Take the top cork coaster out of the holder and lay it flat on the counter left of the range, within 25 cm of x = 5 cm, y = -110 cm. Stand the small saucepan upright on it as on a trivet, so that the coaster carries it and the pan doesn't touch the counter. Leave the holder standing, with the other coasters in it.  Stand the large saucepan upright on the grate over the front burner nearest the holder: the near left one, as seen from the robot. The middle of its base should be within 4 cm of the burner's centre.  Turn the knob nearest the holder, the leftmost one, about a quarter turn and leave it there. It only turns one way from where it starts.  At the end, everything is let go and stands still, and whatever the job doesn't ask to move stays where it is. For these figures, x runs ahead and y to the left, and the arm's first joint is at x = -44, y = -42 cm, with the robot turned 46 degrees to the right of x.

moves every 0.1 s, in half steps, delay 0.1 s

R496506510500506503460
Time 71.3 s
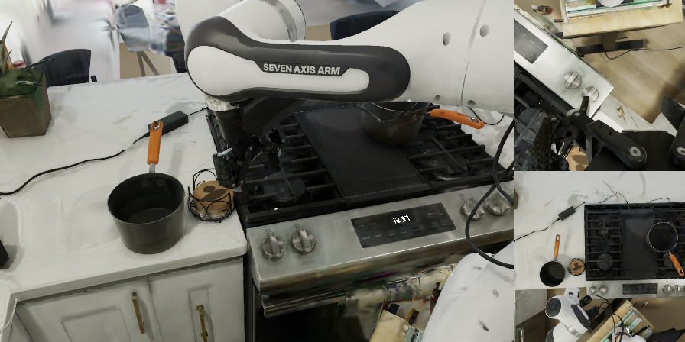C538 R503623397527596490438509422089e584558339

R494512522501512508460
R487526545501526517460
R483536562500538524466
R481546576500550530477
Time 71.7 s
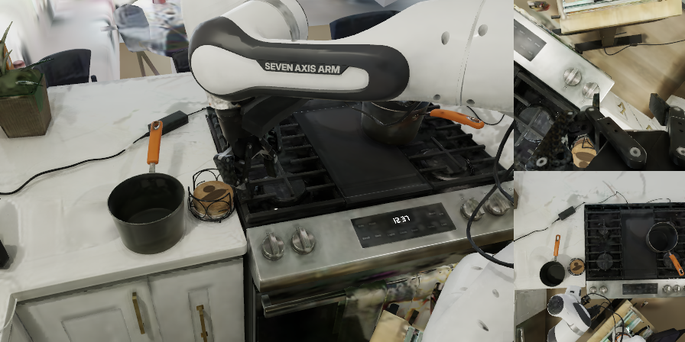C538 R502624400522597489434507425061e584558339

R478550585501554533487
R476552588501558535500
R474552587501558535500
R473552585501558535500
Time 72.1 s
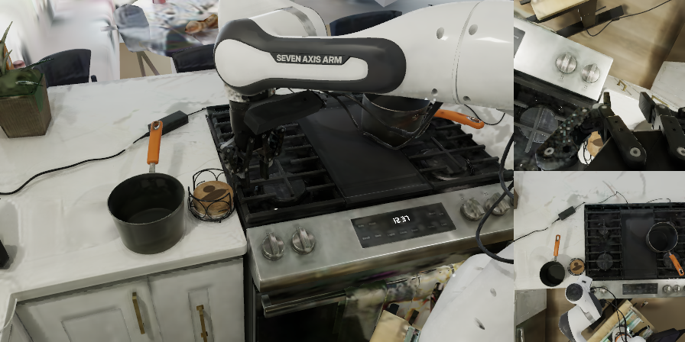C538 R499631413503599487418495444042e585558340

R471552587501558535500
R473554588499560534500
R473554591499560534500
R475554592499560534500
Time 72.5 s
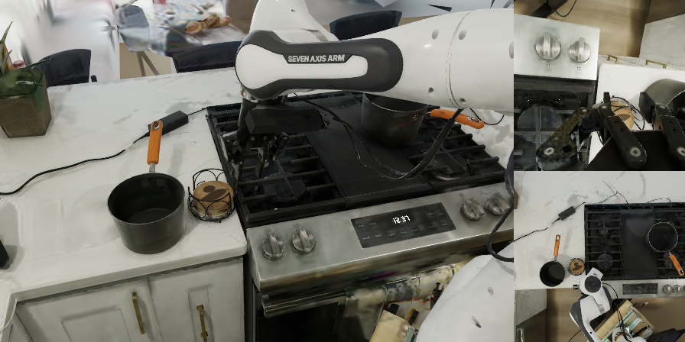C538 R495638426482598490408479468042e585558341

R473554594499558534500
R476552591501556533500
R478550588499554531500
R482544578500548527500
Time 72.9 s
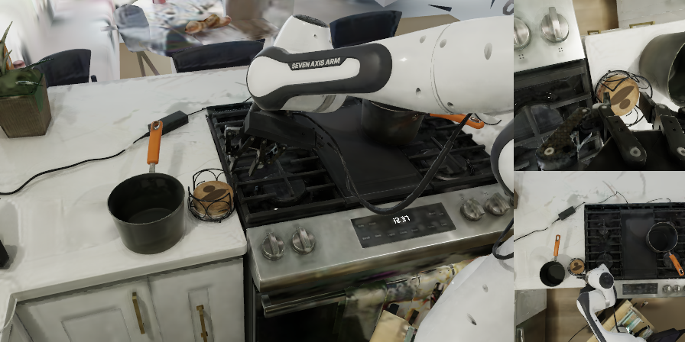C538 R491646439463593498407463493042e583558344

R486538567499542523500
R488528553498532517500
R490520542499526513500
R493512529499518507500
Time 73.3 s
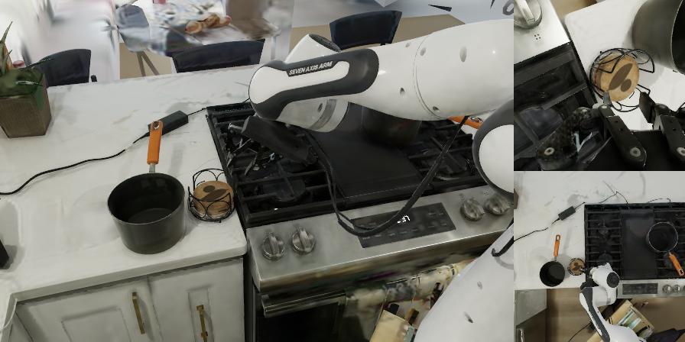C538 R489651448453588506413452510042e581558347

R495506517499512504500
R498502511500508503500
R498502509500506503500
R498502509
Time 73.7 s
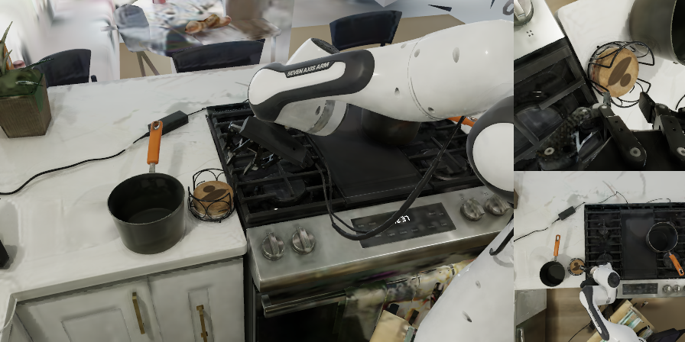C538 R489652450451587508414451513042e580558348

R498502506
R498502506
R499502504
R499502504
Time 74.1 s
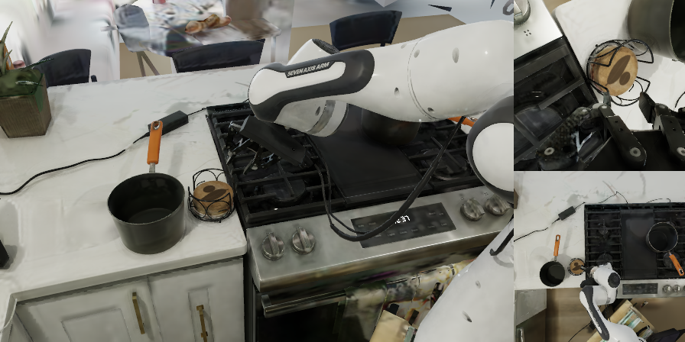C538 R489652451451587509415450515042e580558348

R499502501
hold
hold
hold
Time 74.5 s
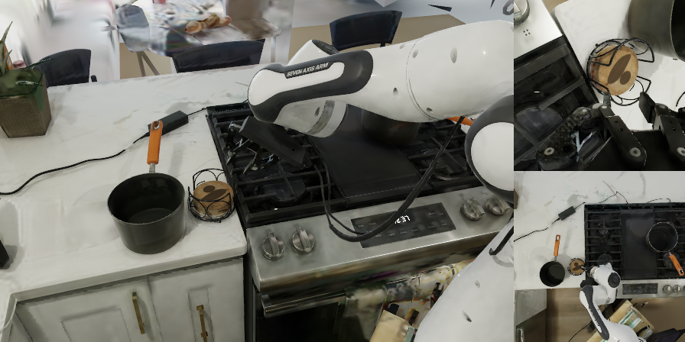C538 R489652451451587509415450515042e579558349

hold
R488526495500502500500
R480554490
R475572486499504499500
R477584487
R478580491
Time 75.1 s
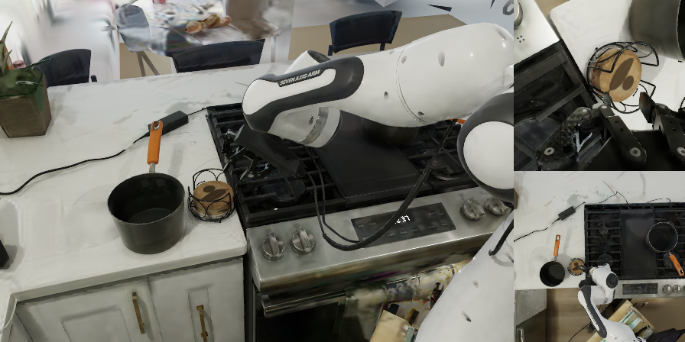C538 R486658450451586510416450518042e577558350

R483568495
R489548498
R492538501
R493530502
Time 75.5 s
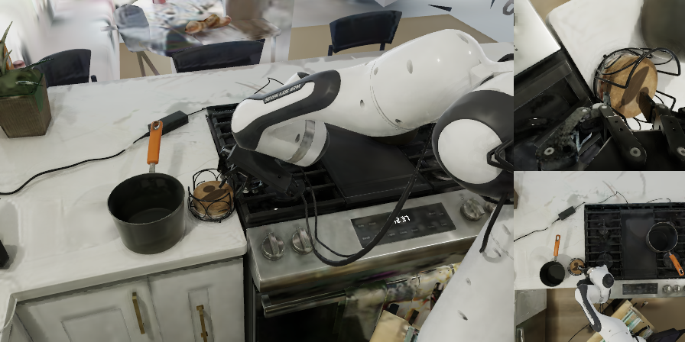C538 R483669449452587510415451520042e572559354

R493526502
R493524502
R493522499
R494520500
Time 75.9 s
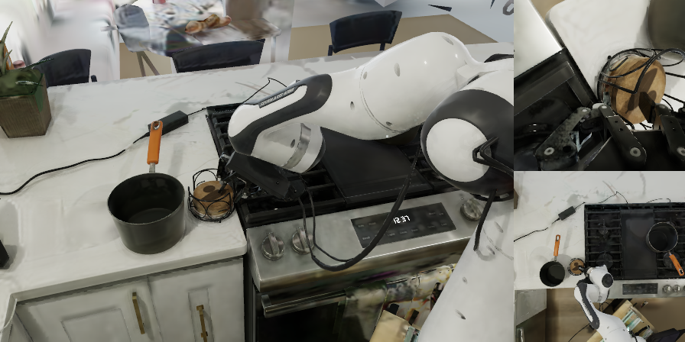C538 R483673449451587510415451520042e569560356

R494520500
R494520500
R494516500
R496512502
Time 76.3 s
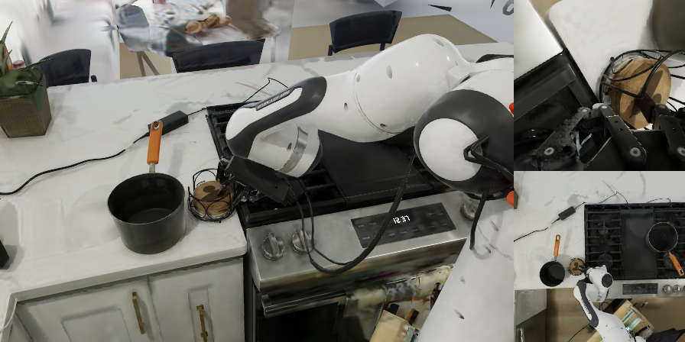C538 R482675449451587510416450520042e568560357

R499512501
R500510503
R500510503
R500510503
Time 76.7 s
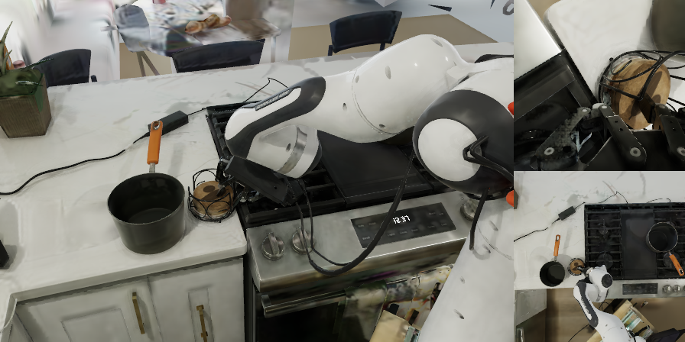C538 R482675449451587510416450520042e568560357

R500510503
R501510501
R503508503
R503508503501500499460
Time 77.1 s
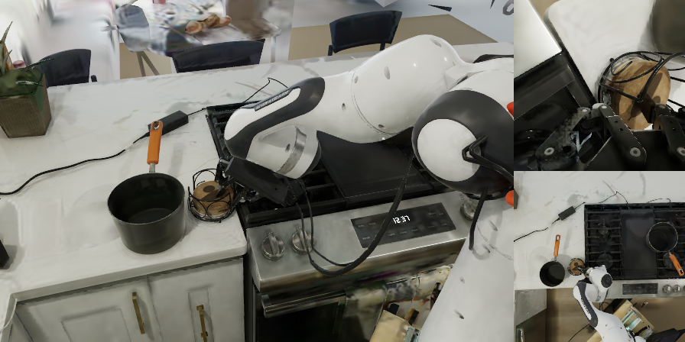C538 R481675449451586510415450518042e567560357

R503508503501500499460
R504510501499500499461
R508516497497500497466
R511502494497500497467
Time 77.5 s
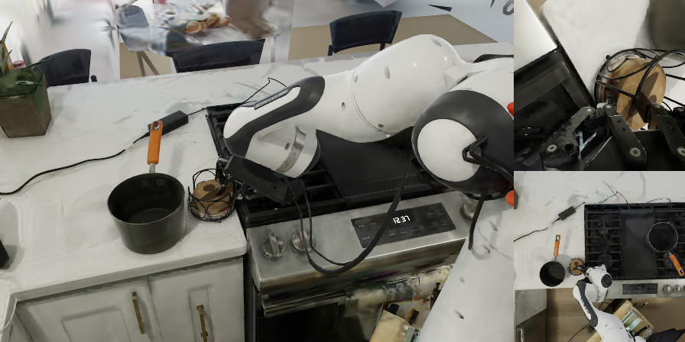C538 R481674450450586511416449518034e567560357

R515488492497500497467
R518474489
R520460486
R512452487
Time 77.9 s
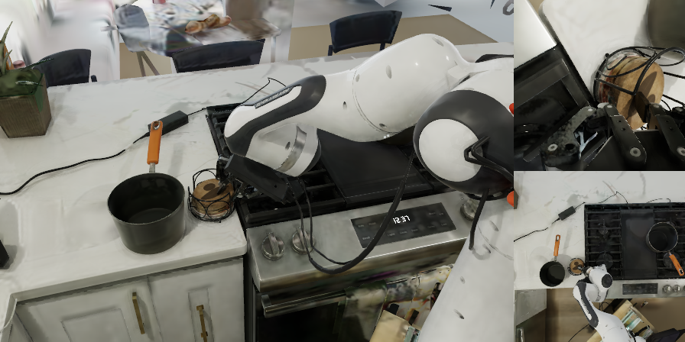C538 R481673450450586512416449517031e568560357

R502446486494500498471
R491444486494500498473
R482444487496500499476
R471450490
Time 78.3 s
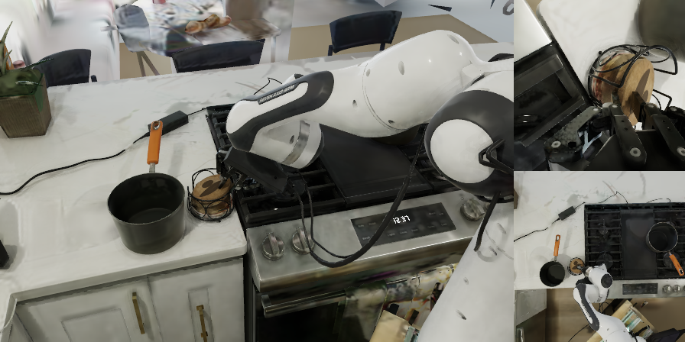C538 R481667451451586512416449517021e570560355

R467456492
R470464495494500498504
R473470497494500498519
R476478500494500498521
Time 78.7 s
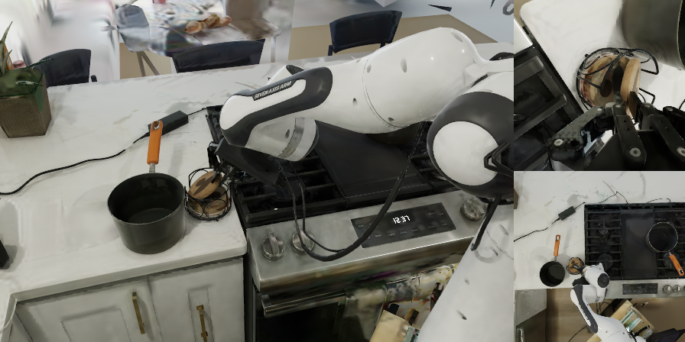C538 R476662450450586512416448516018e570559355

R479480503494502498515
R478480504494502498505
R479478503
R479476503
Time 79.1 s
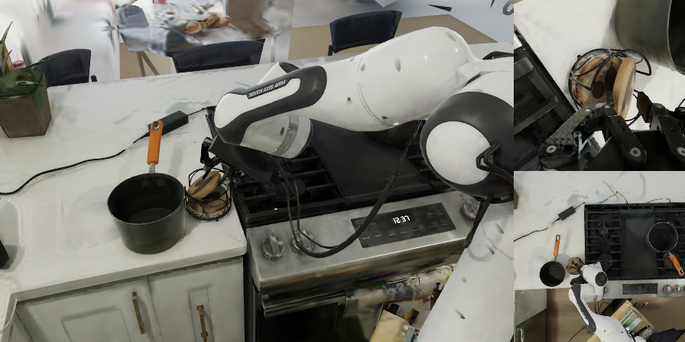C538 R473662451450586512416449517036e569560356

R479476503
R486478501
R490480499
R494480498497500497464
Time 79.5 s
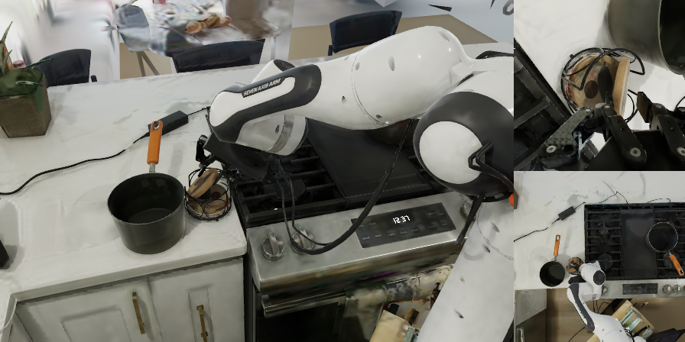C538 R470661452450586511416449517036e567560357

R496480496497500497464
R497480495497500497467
R497480495496502499477
R500482494496502499487
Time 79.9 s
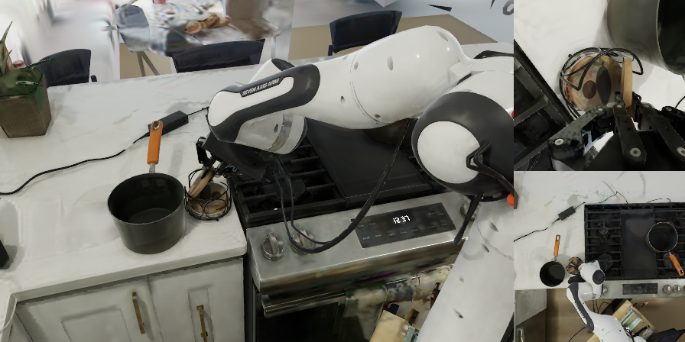C538 R469660452450586511416449517012e567560357

R507496493497500497491
R508496497499500499491
R507494498500500500491
R507494498
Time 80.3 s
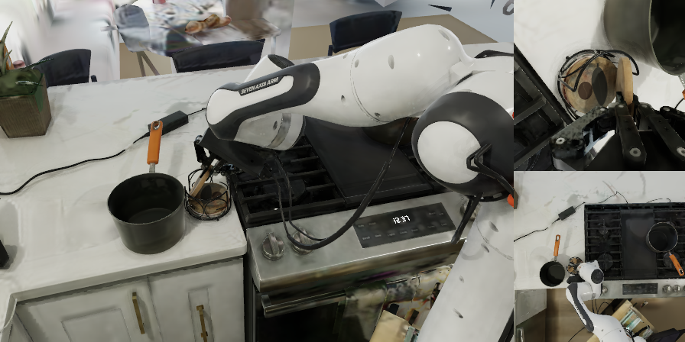C538 R469660452451587510415450518010e567560357

R504494498
R504494498
R503496497
hold
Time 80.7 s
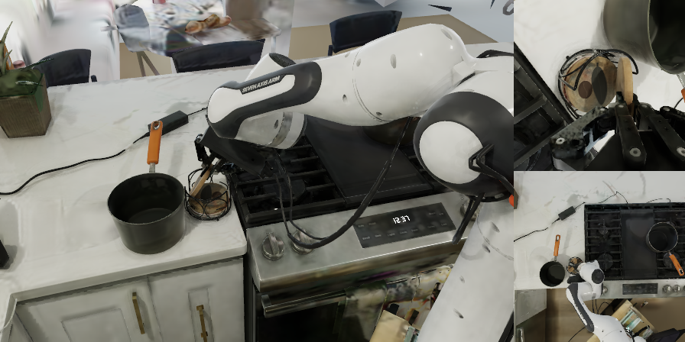C538 R470659452451587510415450518010e567560357

R503502497
R503504497
R503504497
hold
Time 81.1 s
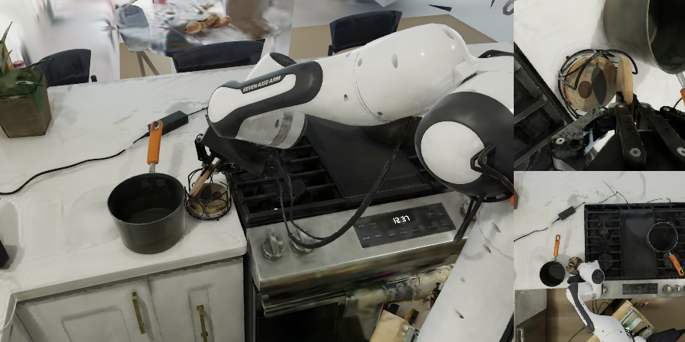C538 R470659452451587510415450518010e568560356

hold
hold
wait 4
R507484501
R514468499
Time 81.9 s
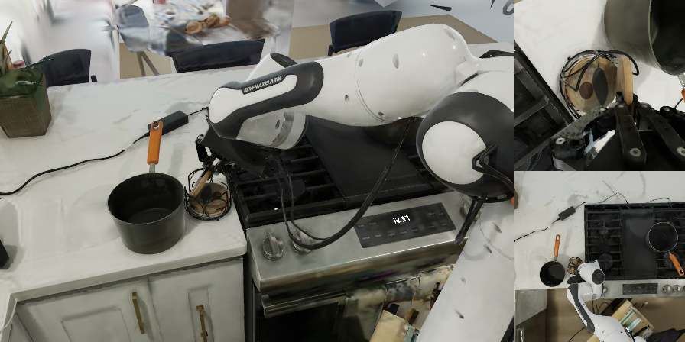C538 R470659451451587510415450518010e568560356

R518442497
R519422493
R524402506497502500491
R528388522496504502491
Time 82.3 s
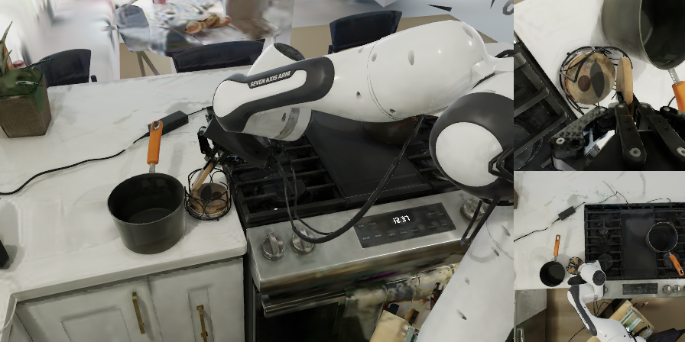C538 R472652451451587512415450517010e571559354

R513422573497512503491
R494464615499518504491
R462514645499528504491
R435550661498534506491
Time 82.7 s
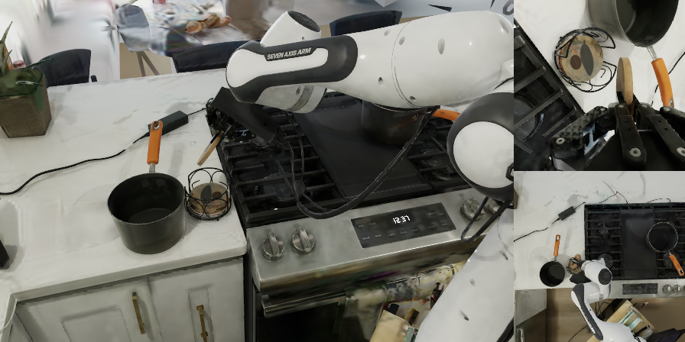C538 R477638459450585516418448522010e574559353

R407568671499538507491
R392574674501540508491
R383576669501536508491
R375572659502534510491
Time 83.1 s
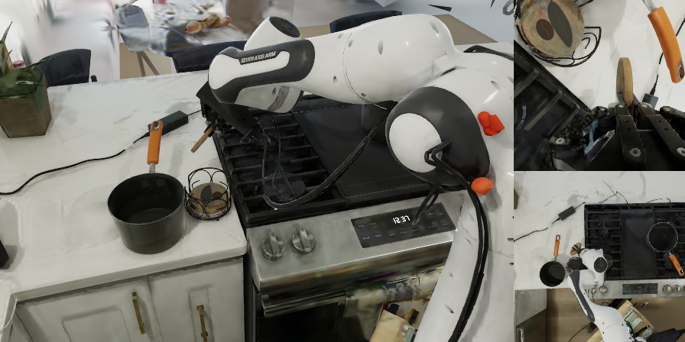C538 R469646479452584525424446536010e561564365

R376578622502526510491
R378582590502520510491
R404584557501512508491
R429580538501506508491
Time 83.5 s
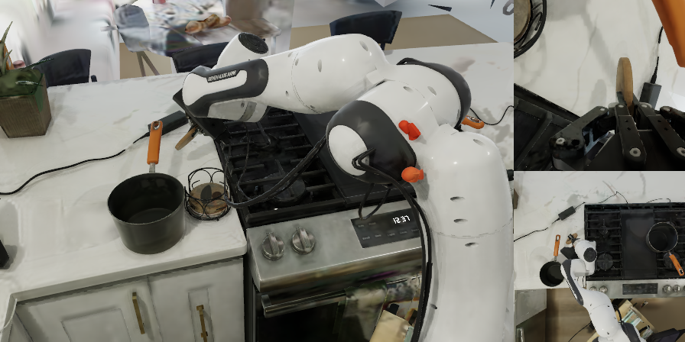C538 R457658494454583531430445545010e547574377

R454566528500504506491
R468552525500502506491
R474530520
R474514517502500507491
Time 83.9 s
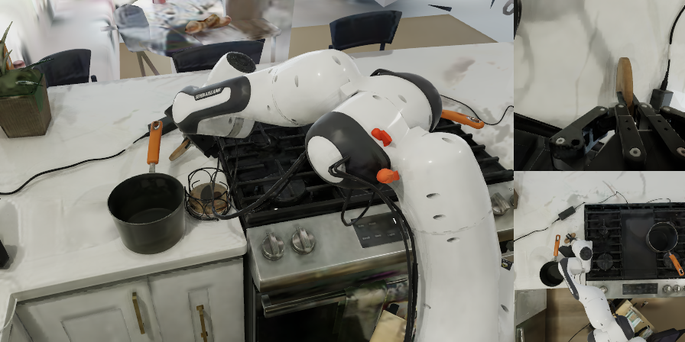C538 R452668496455584532431445547010e542579381

R475504516502498507491
R477502514502498507491
R478502516503498505491
R480504514
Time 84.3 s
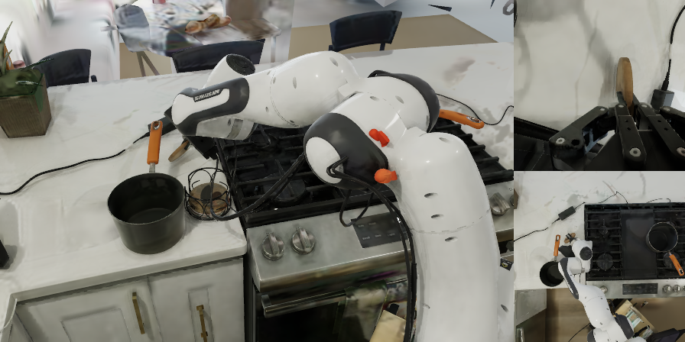C538 R452668496455583532432444547010e541580382

R481506513
R485506511
R491506508
R496502504
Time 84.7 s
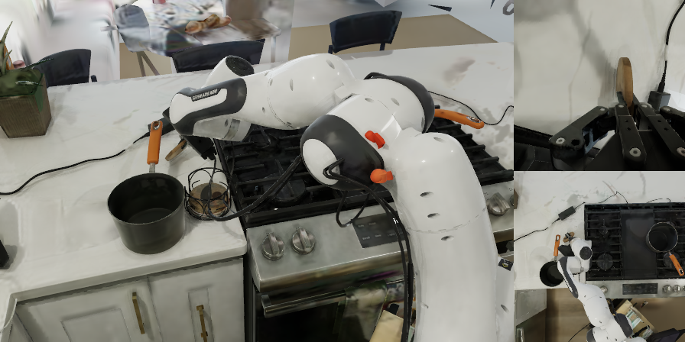C538 R449669498453582532432443546010e540582383

hold
R501496499
R503496497
R503498497
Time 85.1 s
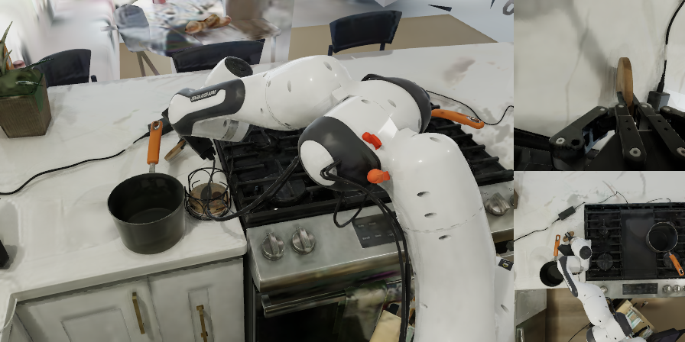C538 R449669499453582533432442546010e540582384

R504498496
R504498496
R504498496
R504498496
R504498496
R504498496
R504498496
R504498496
R504498496
R504500496
R504500496
R504502496
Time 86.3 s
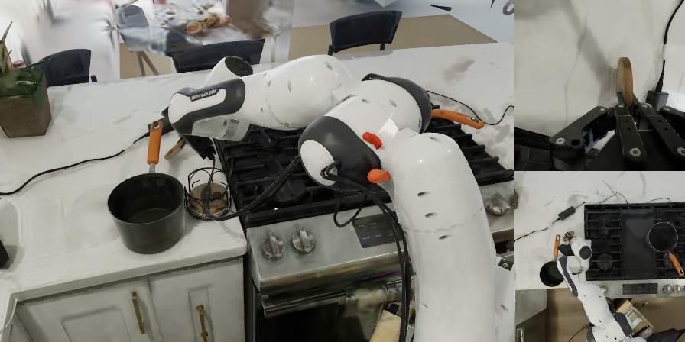C538 R449669499452582533432442546010e540582383

R504502496
R503502497
hold
hold
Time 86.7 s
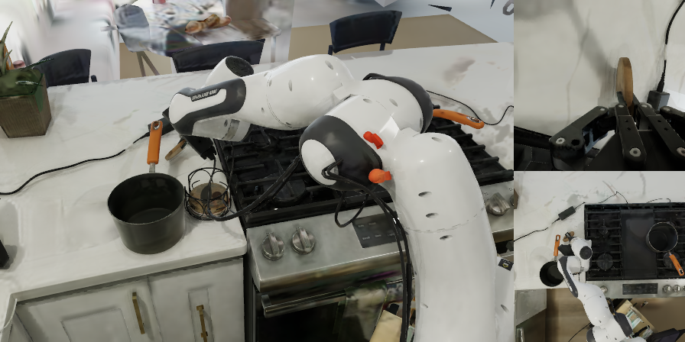C538 R449669498453582533432442546010e540582383

hold
hold
R499500499499500499521
R499498499499500499521
R499498499499500499520
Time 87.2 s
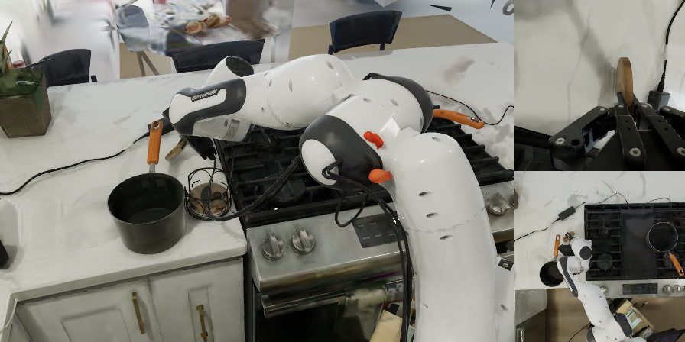C538 R449669498453582533432442546015e540582383

R499498499499500499511
R511510491
R523520486
R534532477
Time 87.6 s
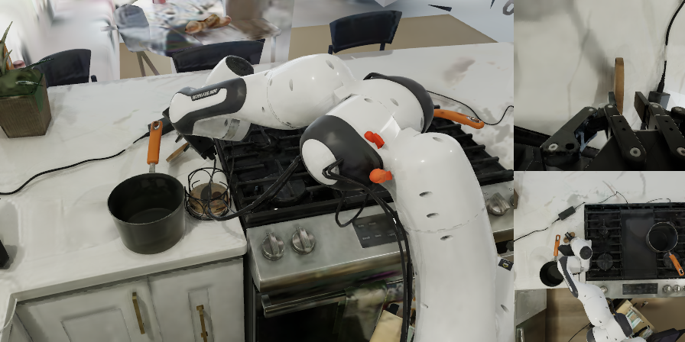C538 R450669498453582532432443546031e540582383

R541538475
R540540476
R537540476
R537534476
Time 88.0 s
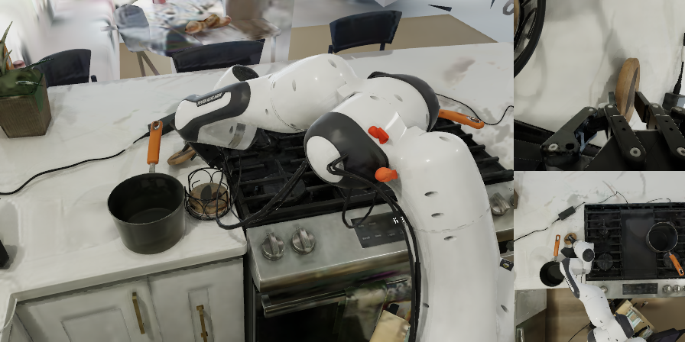C538 R454675494454583531431445547031e542580382

R538530475
R544502472
R549478469
R544432462503498500514
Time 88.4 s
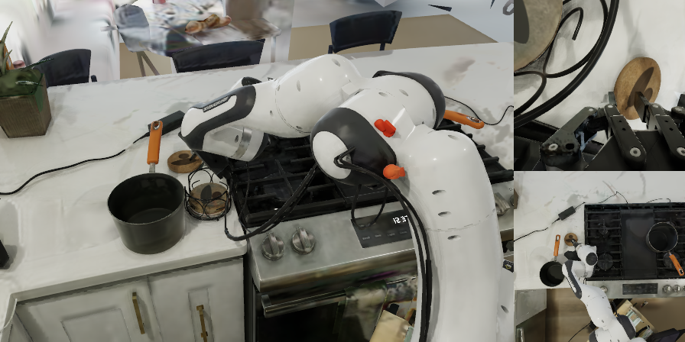C538 R459680491454583531431445547031e544578381

R537396455501496499514
R524370431500494494511
R516362407497494492500
R507378383492486482500
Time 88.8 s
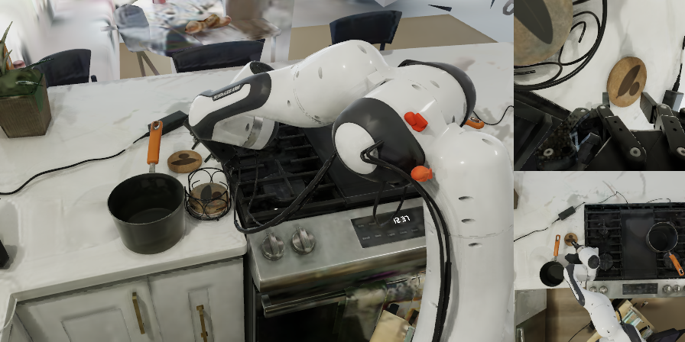C538 R463666485454583530429445544045e551571374

R505402371487478472500
R504420362485472465500
R506428361486470461500
R500438361488468460500
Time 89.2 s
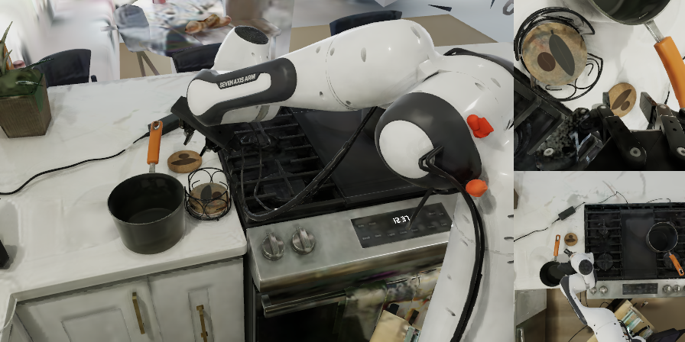C538 R462650465462591519417458535044e560563363

R494440361488468460500
R490456376489470461500
R486472389489472464500
R484502409493478472500
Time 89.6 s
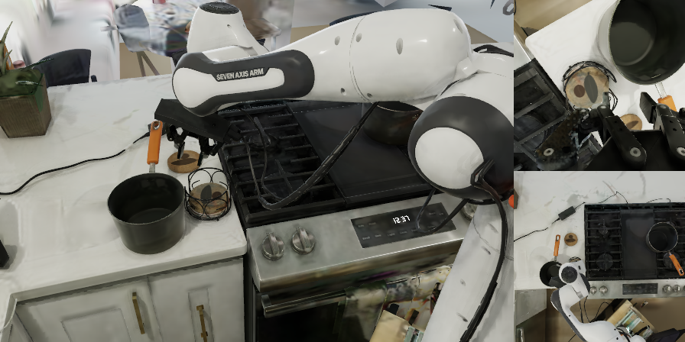C538 R463641442479598506405478521044e564561356

R484524424496486478500
R486538450498492485500
R488544468499496489500
R492536488501500493500
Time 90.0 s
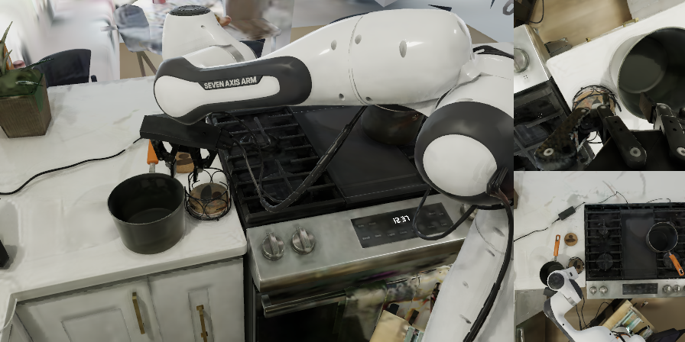C538 R462643429489599500401489511044e564560355

R493526502
R489514509
R488508511
R487508512
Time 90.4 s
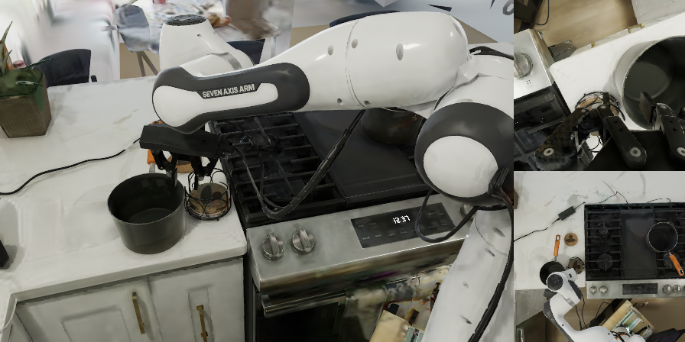C538 R463646427491600499401491510044e564561354

R485508511
R484506510
R485502508
R489498506
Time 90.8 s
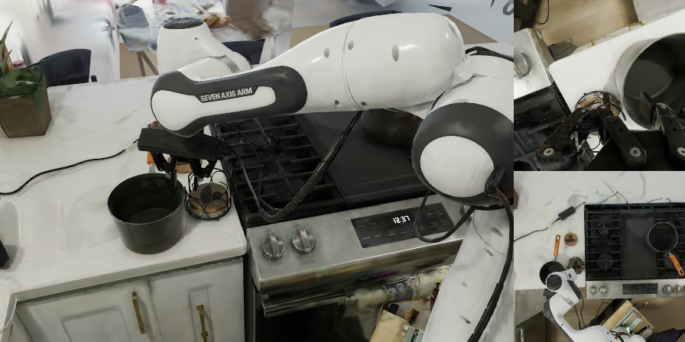C538 R462647427492600501401492512044e563561355

R495496506
R497496503
hold
hold
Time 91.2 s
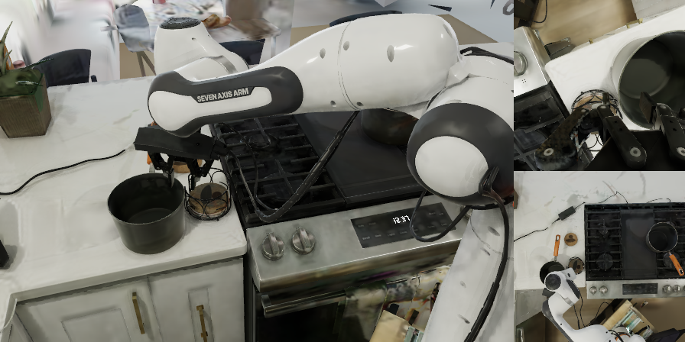C538 R460647428491600501401491512044e562561355

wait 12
R500518500
R499534501
R493560502
R488580505
R488586505500498500492
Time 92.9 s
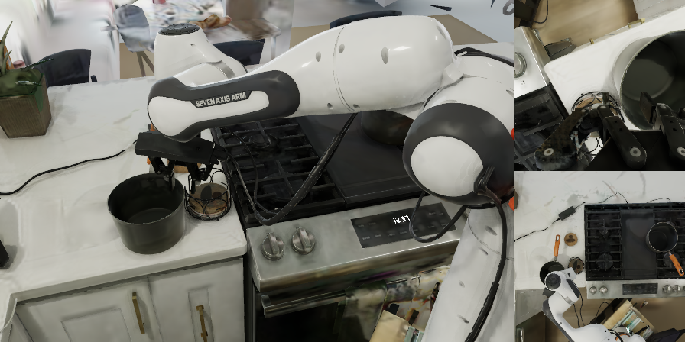C538 R460651428492600501401492512044e561562356

R487584502500498503492
R489566501500498503494
R489552498
R491530495499498504465
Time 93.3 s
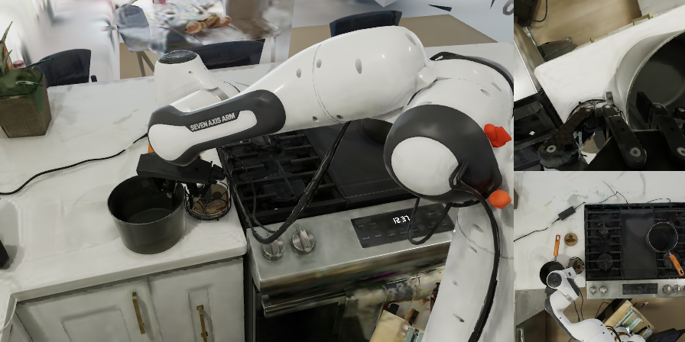C538 R460663429493600501401493512036e557563358

R491516495499498504465
R493506493500498506467
R493502493500498506478
R493502493500498506488
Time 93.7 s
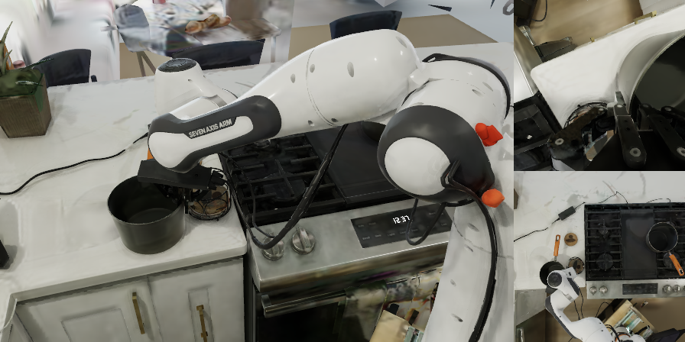C538 R459666430494600501401494512008e555564359

R493502493
R495500493
R497500492
R498500493
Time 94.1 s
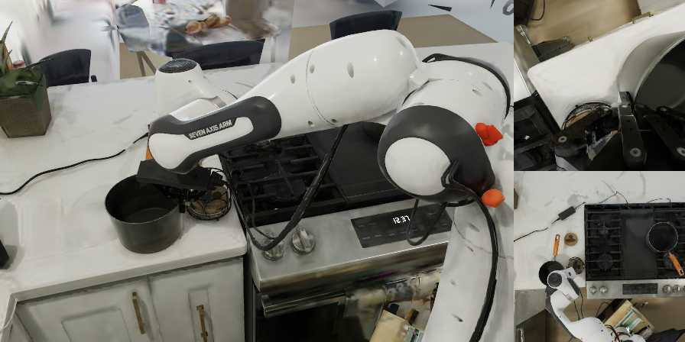C538 R458666430492600502401492512003e555564359

R501500493
R501500493
R502500494
R502500494
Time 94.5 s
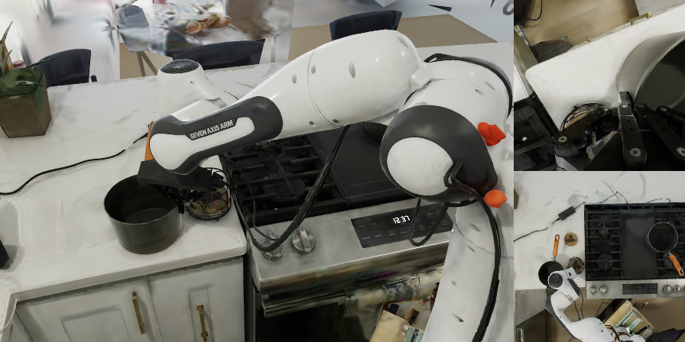C538 R458666429491600502401491511003e556563359

R503500497
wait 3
R502484504
R499468507
R498442511
R494416519
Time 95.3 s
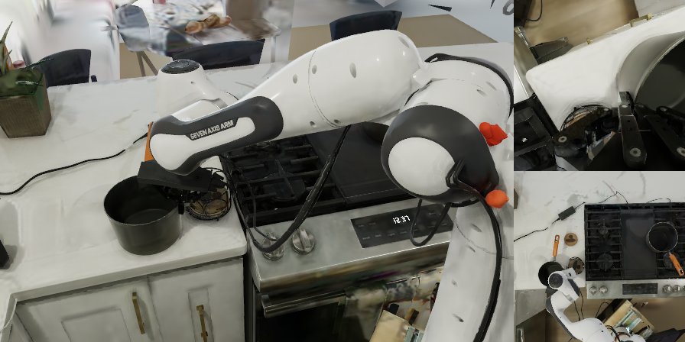C538 R458666428491600501401491511003e556563359

R476408545500504500497
R459410573501508501497
R449420591503512503497
R444440608501514501497
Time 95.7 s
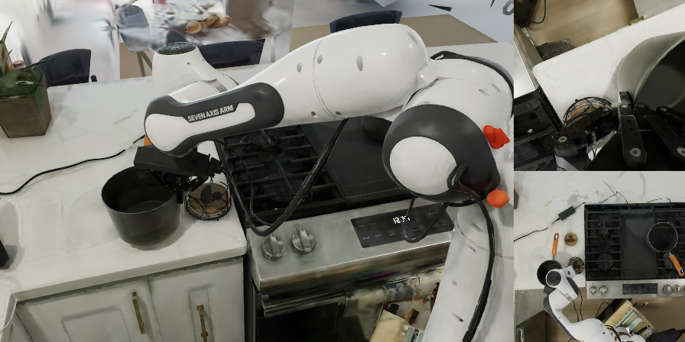C538 R458657431492600500401492512003e556564359

R441456618503516500497
R438466624503518500497
R448470601503514500497
R457470603503516500497
